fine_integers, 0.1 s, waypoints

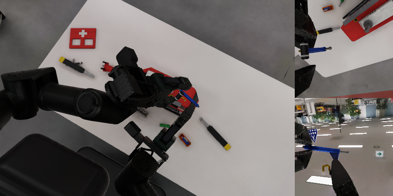R 424 -145 298, 90 -21 37, -38 0 92, 10. L 430 -95 338, 43 -47 -77, 71 -36 61, 54. Camera 168 -121 1179, 23 13 -97, 49 -87 0
42398,-14470,29843,10382,7531,12417,1038,43016,-9462,33789,21456,12057,1976,5378

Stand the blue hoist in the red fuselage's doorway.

42209,-14625,29835,10405,7203,11731,0,42636,-10704,33622,21523,11750,1941,5394
